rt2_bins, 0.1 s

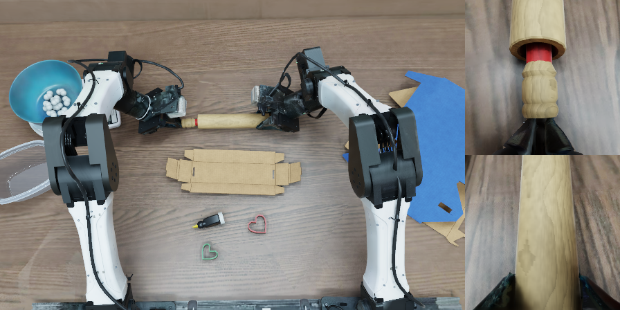R 451 -48 21, -1 70 -71, 100 0 -2, 36. L 452 162 14, -3 -65 -76, -100 2 2, 5. Camera 26 22 900, 36 0 -93, -2 -100 -1

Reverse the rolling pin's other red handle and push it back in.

0 128 128 128 128 128 128 182 129 124 129 128 128 128 243
